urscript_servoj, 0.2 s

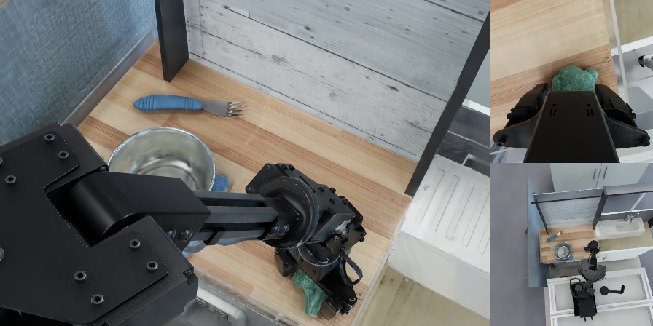R joints -22 9 40 3 38 -6, 238 -96 19, 1 -2 -100, -34 -94 1, 51. Camera 14 -139 606, 47 25 -85, 47 -88 0
servoj([-0.3882, 0.1574, 0.6960, 0.0586, 0.6548, -0.1113])
rq_move(5)

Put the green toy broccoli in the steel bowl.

servoj([-0.3944, 0.1739, 0.6750, 0.0699, 0.6631, -0.0470])
rq_move(20)
